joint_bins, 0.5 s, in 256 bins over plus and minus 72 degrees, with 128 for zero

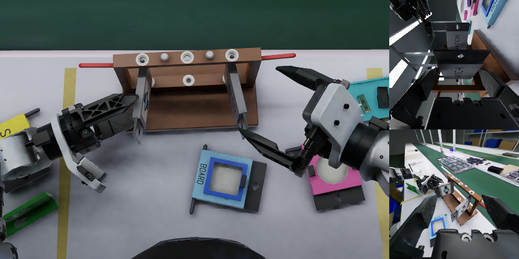R joints -21 -41 -18 -42 51 63 36, 266 -73 192, 51 82 -26, 85 -53 0, 82. L joints -29 44 -9 32 83 -70 40, 287 93 79, 39 -92 1, 2 -1 -100, 81. Camera 87 5 847, 22 1 -98, 0 -100 -1

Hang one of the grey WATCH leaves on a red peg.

128 128 128 128 128 128 128 255 128 128 128 128 128 128 128 215
